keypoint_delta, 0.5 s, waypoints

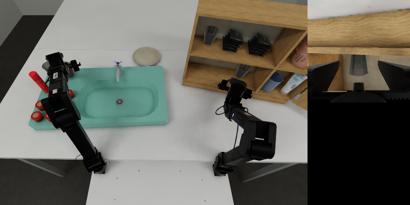R 456 744 606, 47 24 85, -87 -1 49, 81. L -498 719 705, -30 59 75, -93 1 -38, 65. Camera 837, 0 84 54, 100 0 0

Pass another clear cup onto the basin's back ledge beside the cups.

R500499500504498500496498504 L497502501509497505484497496
